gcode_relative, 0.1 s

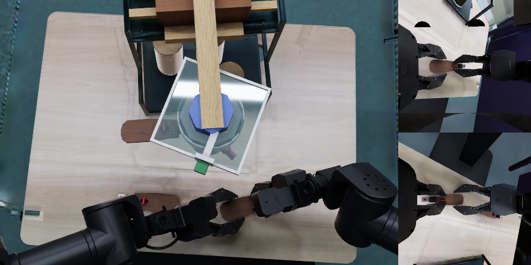R 247 -82 31, -14 38 -91, 94 34 0, 22. L 227 -28 21, 25 -69 -68, -94 -33 0, 49. Camera 167 53 1206, 20 1 -98, 6 -100 0

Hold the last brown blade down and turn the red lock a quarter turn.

T1 G91 G1 X0.3 Y0.6 Z1.1 A0.0 B0.0 C0.0 S20.7
T2 G91 G1 X-0.2 Y-0.6 Z0.5 A0.0 B0.0 C0.0 S48.4
